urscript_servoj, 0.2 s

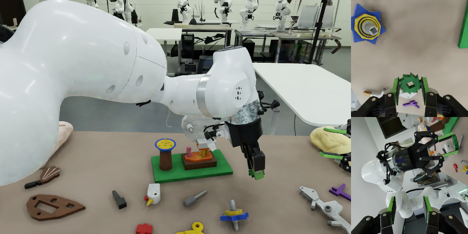R joints -23 -16 -10 -154 72 77 -27, 368 -325 241, 21 98 2, -35 9 -93, 51. L joints -61 30 13 -86 -25 125 -134, 436 -197 101, -6 -27 -96, 99 10 -9, 41. Camera -112 2 541, 89 4 -45, 4 -100 0
servoj([-0.3941, -0.2720, -0.1795, -2.6802, 1.2642, 1.3411, -0.4666]) # right
rq_move(107) # right
servoj([-1.0655, 0.5265, 0.2347, -1.4977, -0.4348, 2.1822, -2.3408]) # left
rq_move(135) # left

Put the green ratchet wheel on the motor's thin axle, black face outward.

rq_move(109) # right
servoj([-0.9632, 0.3641, 0.1563, -1.7318, -0.6967, 2.3144, -2.1118]) # left
rq_move(253) # left
